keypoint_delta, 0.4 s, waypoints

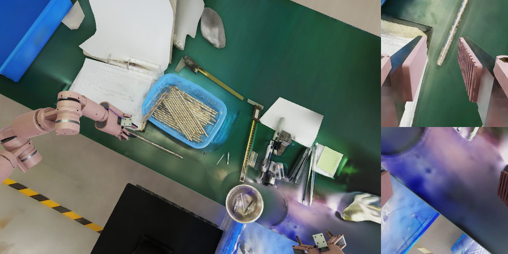R 381 911 -143, 14 95 28, 94 -22 27, 81. L -213 980 206, 31 95 -7, -6 -5 -100, 27. Camera 1045, 0 98 22, 100 0 0

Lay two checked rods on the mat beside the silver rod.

L516457492502506522457508523
